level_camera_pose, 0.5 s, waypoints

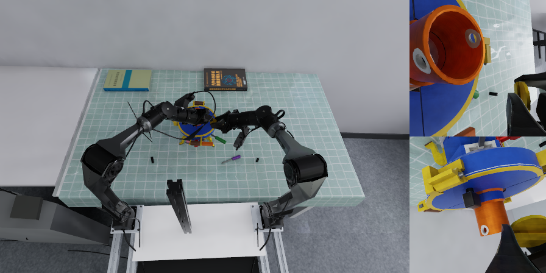R 61 747 527, -81 53 26, -44 -23 -87, 39. L 24 734 533, 73 62 29, 67 -73 -13, 20. Camera 968, 1 85 52, 100 -2 0
R515687382419553526456477413039 L506684383573562529567427487020

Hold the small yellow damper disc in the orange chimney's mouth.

R515687382419553526456477413000 L508684384573561530567427486019
